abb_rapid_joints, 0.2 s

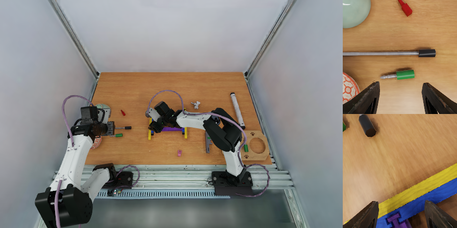R joints 51 119 75 -8 -16 -5, 292 117 48, 17 63 -75, 88 -44 -17, 48. L joints 9 55 40 -46 5 7, 239 329 132, 49 -1 -87, 1 -100 1, 46. Camera -107 4 858, 51 0 -86, 0 -100 0
T_ROB_R: MoveAbsJ [50.6,118.6,74.6,-7.7,-15.6,-4.5], vmax, fine, tool0;
T_ROB_R: g_MoveTo 47.9;
T_ROB_L: MoveAbsJ [9.2,55.0,40.1,-45.8,4.9,7.2], vmax, fine, tool0;
T_ROB_L: g_MoveTo 46.2;

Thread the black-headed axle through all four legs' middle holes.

T_ROB_R: MoveAbsJ [51.7,124.1,78.4,2.8,-23.5,-13.2], vmax, fine, tool0;
T_ROB_R: g_MoveTo 47.7;
T_ROB_L: MoveAbsJ [9.2,54.7,39.9,-45.8,4.5,6.8], vmax, fine, tool0;
T_ROB_L: g_MoveTo 46.1;
